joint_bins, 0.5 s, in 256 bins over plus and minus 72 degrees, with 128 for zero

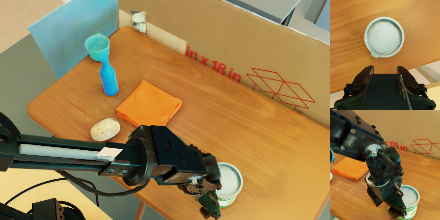R joints -37 -13 50 6 42 -25, 183 -124 70, 18 -7 -98, -29 -96 2, 39. Camera 16 -184 564, 45 34 -83, 60 -80 0

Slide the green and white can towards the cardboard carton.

134 149 119 128 116 133 191
